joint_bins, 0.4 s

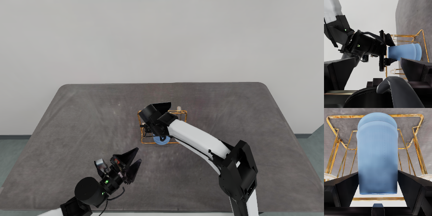R joints 45 117 100 -44 27 39, 405 -1 138, 63 0 -78, 1 100 0, 65. L joints -53 43 11 34 -13 -90, 217 81 213, 77 -64 0, -1 -2 -100, 88. Camera -49 -24 788, 65 2 -76, 1 -100 -2

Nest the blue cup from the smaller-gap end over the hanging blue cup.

128 128 129 125 126 129 225 128 128 128 128 128 128 255
